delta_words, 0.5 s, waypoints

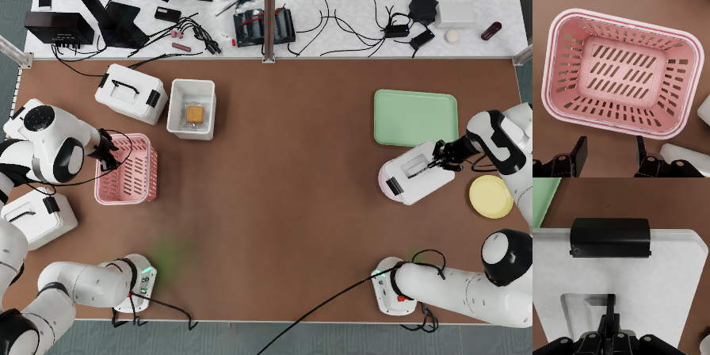R 632 1104 269, -35 91 -22, 52 -1 -85, 8. L -508 993 270, 0 100 2, -25 -2 97, 51. Camera 1302, 0 98 19, 100 0 0

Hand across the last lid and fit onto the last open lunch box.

R left 91 up 21 away 8 cw 7 close 8 L right 85 up 5 away 21 tipnear 1 cw 1 close 1
